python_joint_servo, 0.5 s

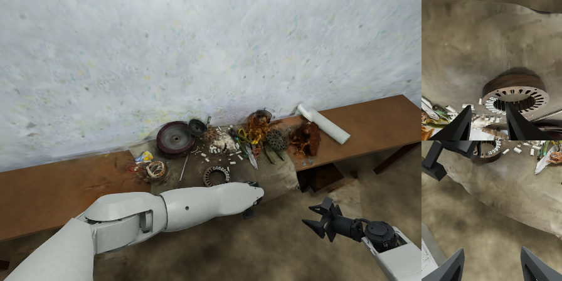R joints 28 -37 0 104 -8 -14 41, 392 -289 195, 49 59 -65, 77 -64 0, 55. L joints 44 16 -93 -72 -65 7 64, 524 -50 93, 40 12 -91, -30 95 -1, 34. Torso joints -275. Base. Camera 160 59 958, 60 1 -80, 0 -100 -1
right.servo_j([0.486, -0.654, -0.001, 1.812, -0.136, -0.248, 0.713])
right.gripper.move(0.055)
left.servo_j([0.777, 0.273, -1.628, -1.263, -1.143, 0.118, 1.124])
left.gripper.move(0.034)
torso.move(-0.275)
base.move(0.000, 0.000, 0.000)

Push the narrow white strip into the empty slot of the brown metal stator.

base.move(0.020, 0.015, -0.023)
